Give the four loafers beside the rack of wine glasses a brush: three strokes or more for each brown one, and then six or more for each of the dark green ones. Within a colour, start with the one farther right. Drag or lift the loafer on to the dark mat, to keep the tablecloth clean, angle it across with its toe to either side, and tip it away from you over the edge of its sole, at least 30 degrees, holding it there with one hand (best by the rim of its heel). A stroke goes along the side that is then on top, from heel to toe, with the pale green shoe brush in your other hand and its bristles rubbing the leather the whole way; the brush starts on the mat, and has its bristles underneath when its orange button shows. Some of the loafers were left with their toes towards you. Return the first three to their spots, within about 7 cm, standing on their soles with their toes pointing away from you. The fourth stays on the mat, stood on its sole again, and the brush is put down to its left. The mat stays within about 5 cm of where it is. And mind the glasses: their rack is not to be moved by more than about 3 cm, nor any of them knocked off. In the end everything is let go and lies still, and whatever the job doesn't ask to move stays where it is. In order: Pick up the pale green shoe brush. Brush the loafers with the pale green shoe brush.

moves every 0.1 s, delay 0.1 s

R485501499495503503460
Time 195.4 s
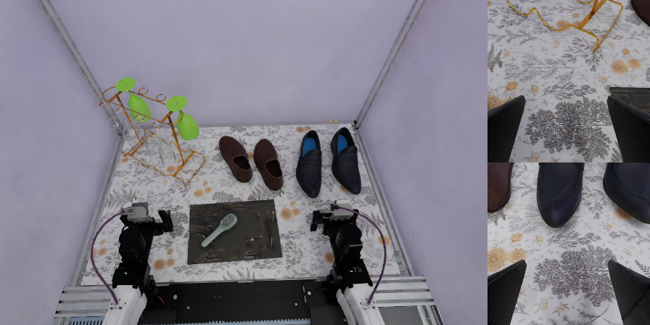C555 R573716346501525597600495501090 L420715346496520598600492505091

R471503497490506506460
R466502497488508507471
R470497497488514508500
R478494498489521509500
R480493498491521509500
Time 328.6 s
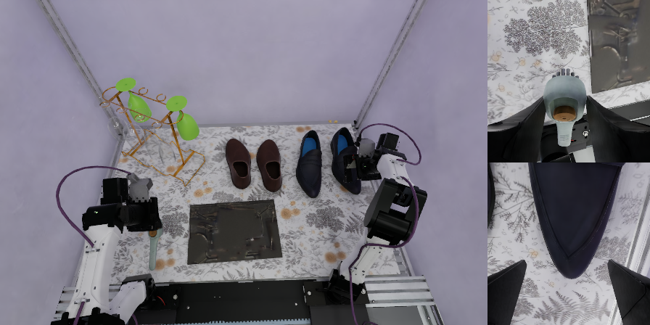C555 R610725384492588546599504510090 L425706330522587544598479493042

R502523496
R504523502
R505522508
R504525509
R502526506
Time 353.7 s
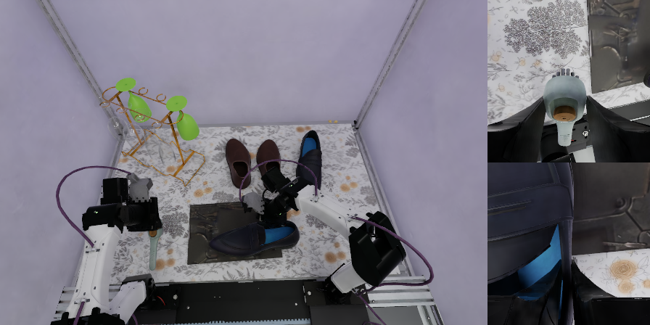C555 R517722332458590495513512598008 L425706330522587544598479493042

R444489512510519504493
R442488515511519505493
R453487521512516506493
R464485526513512507493
R475484529513508508493
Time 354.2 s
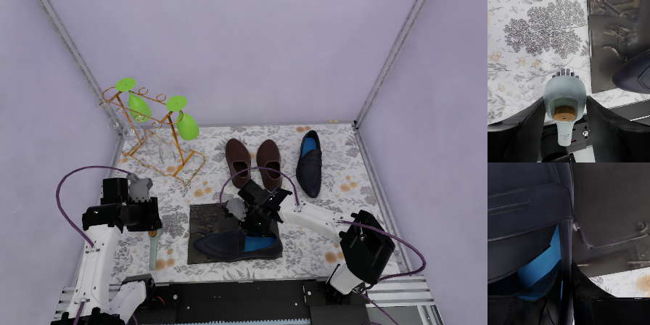C555 R506723327461592499527512595008 L425706330522587544598479493042

R478484529513505508493
R477484528513503508493
R477484527513502508493
R478485526512501508493
R481488520510500507493
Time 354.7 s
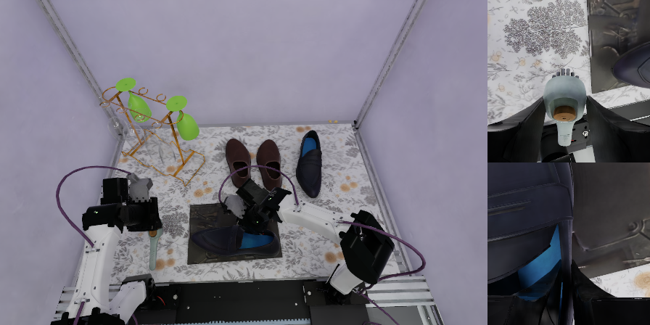C555 R504721331460591507533507594008 L425706330522587544598479493042

R486498513507500505493
R491507507504500503493
R494515503
R497522500
R500527498
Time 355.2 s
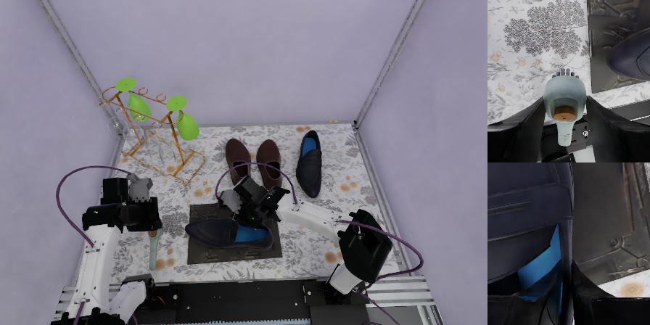C555 R500721335456589513533503594008 L425706330522587544598479493042

R502528496
R501526497
R500523498
R500518502493499504493
R502515504485499507493
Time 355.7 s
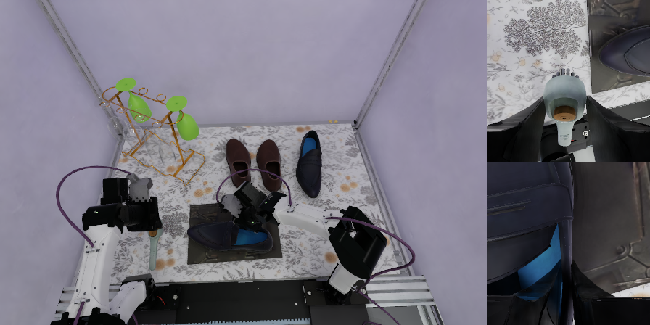C555 R500729335457589512533504594008 L425706330522587544598479493042

R504513506477498510493
R504511507473498511493
R504511507474497510493 L514498501500501502490
R504510505476496509493 L529496503499501505490
R504510503482496507493 L532494504500501506490
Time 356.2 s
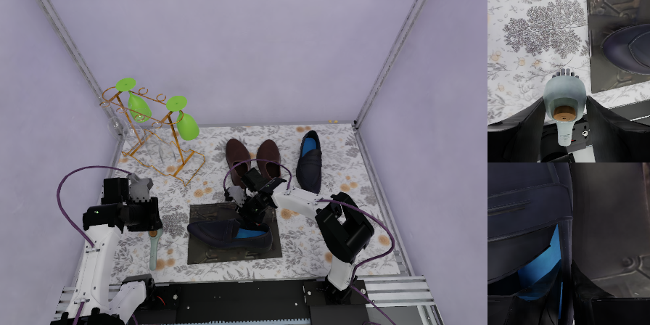C555 R501731338447584486533536587008 L429706330522588541598480490042

R504511502482496507493 L533491508501497507490
R505511502482496508493 L530489513502493508490
R505511502483497508493 L526489514502492508490
R505512501482497508493 L530489514503493508490
R505512501483497508493 L527490513503492508490
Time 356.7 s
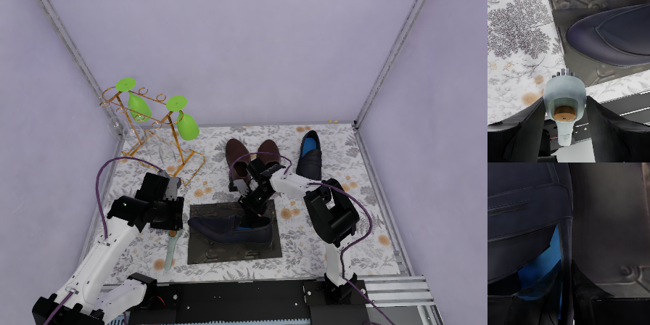C555 R501732341441574468530556577008 L445704330518591537598488483042

R505512501483497507493 L525490513503492508490
R504511499488497506493 L516492510503493506490
R504511498490497505493 L510494508502492506490
R505511498492497505493 L506494506502493506490
R505511499491498505493 L509494505502494506490
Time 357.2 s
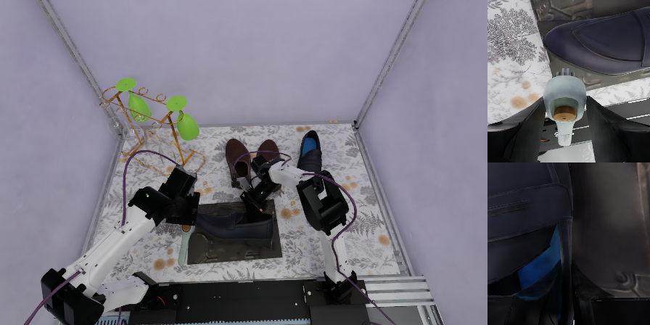C555 R502733342438565457527569567008 L454702333511592539599494486042

R505511497491498505493 L509495504502496505490
R504510496492498505493 L505496504501496505490
R504510496493498504493 L502495504501496504490
R504510496494498504493 L502495504502496504490
R505510497494498504493 L503495503502497505490
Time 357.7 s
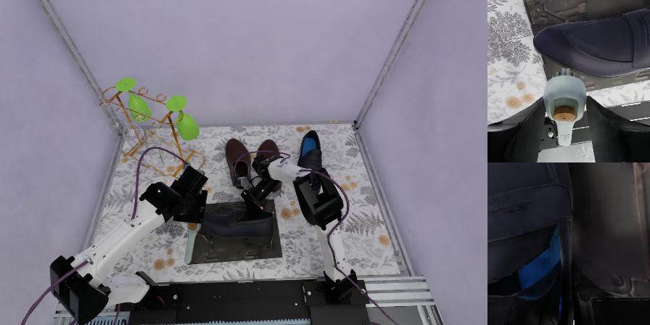C555 R502734343436560453524575562008 L459701334509592538599496486042

R505510497494498504493 L503495503502497505490
R505510496495498503493 L501496504501497504490
R504509495496498503493 L497497504501496504490
R505509495497499502493 L494497503502496503490
R505509496498499502493 L494497503502497503490
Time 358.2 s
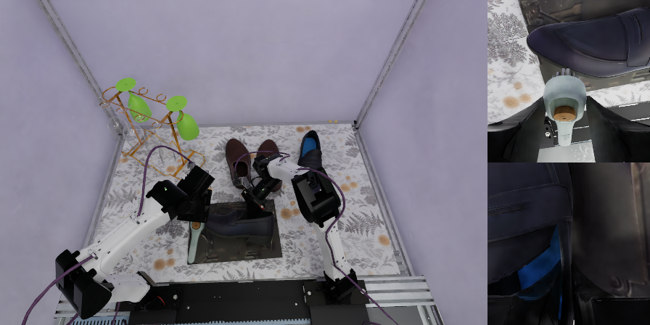C555 R502734344435558450523577559008 L462701334507592538599498487042

R505509496498499502493 L494497503502497503490
R504509495498499502493 L494497502502497503490
R503508495 L495497502502498502490
R503507495 L497498502
R504507495 L498499501
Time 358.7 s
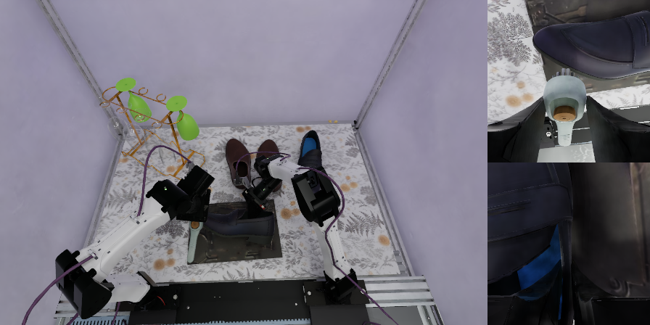C555 R502734344433555450521579558008 L460701335504592540599500489042

R504507495
R504507495
R504507495499498497493
R504507495499498497493
R504506495499498497493
R504506495500498497493
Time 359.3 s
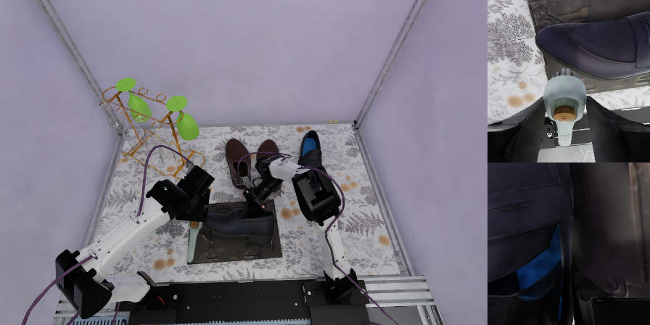C555 R502734344432553450520580557008 L460701335503592540599501489042

R504506495500498496493
R504506495500498496493
R504506495500498496493 L515502494501500498490
R504506495500498496493 L528506489502499495490
R504506495500498496493 L537509486503499494490
R504506495500498496493 L542512487504497493490
R504506495500498497493 L541516489504495493490
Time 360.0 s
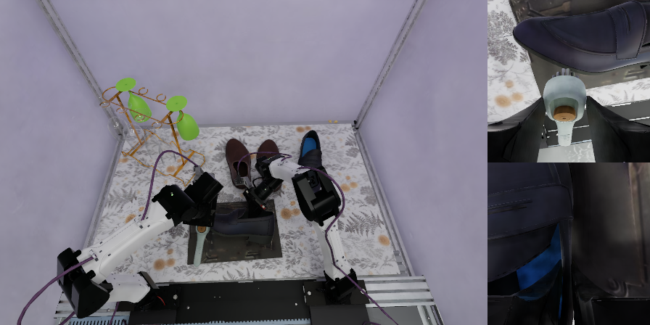C555 R502734344432553450520580557008 L468700331508591541599497486042

R504506495500498496493 L539519490504494494490
R504506495500498496493 L539522489504493496490
R504506495500498496493 L540521489505492497490
R504506495500498496493 L539520489506492497490
R504506495500498496493 L541520494507492497490
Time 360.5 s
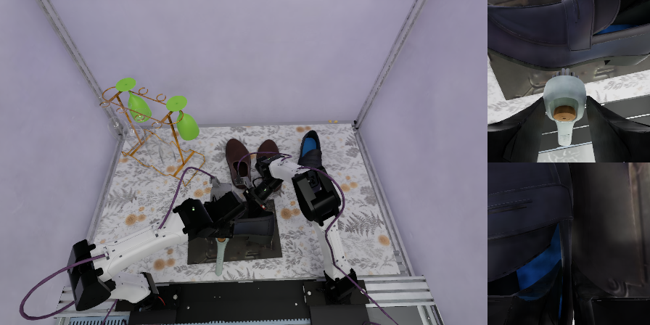C555 R502735344432553450520580557008 L484704324513588546599492487042

R504506495500498496493 L542517499508491496490
R504506495500498496493 L543514504508491496490
R504506495500498496493 L547508508509492494490
R504506495500498496493 L549502510510492494490
R504506495500498496493 L547499511510493494490
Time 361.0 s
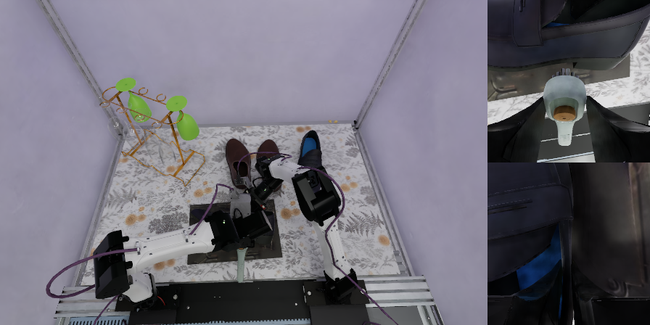C555 R502735344432553450520580557008 L501710321513584552599490492042

R504506495500498496493 L548499510510493494490
R504506495500498496493 L546500509510493495490
R504506495500498496493 L544501508510493496490
R504506495500498496493 L532514517508494497490
R504506495500498496493 L518527525506495499490
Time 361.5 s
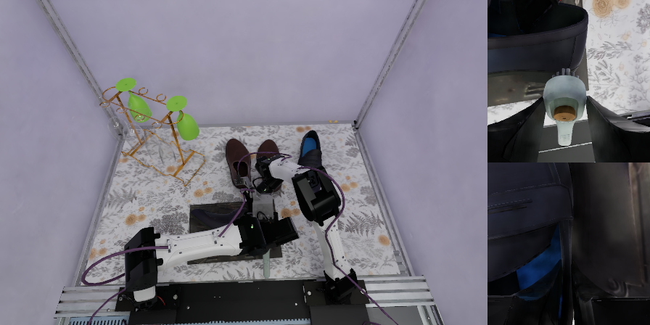C555 R502735344432553450520580557008 L520709323516578561599484495042

R504506495500498496493 L507535531504496501490
R504506495500498496493 L487529527504494506490
R504506495500498496493 L468523520504493512490
R504506495500498496493 L460515511504493515490
R504506495500498496493 L449512506504492518490
